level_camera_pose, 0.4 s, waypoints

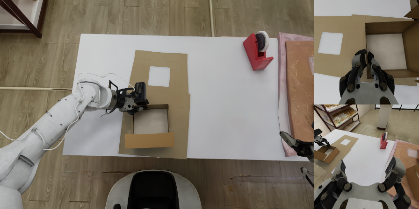R 430 611 116, -35 26 90, 93 3 35, 120. L -52 818 231, 76 64 3, 4 0 -100, 2. Camera 881, 0 96 28, 100 0 0
R608653279465526590593503535120 L487704308576564503504500400002

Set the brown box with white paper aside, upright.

L487699308577564503504500400000
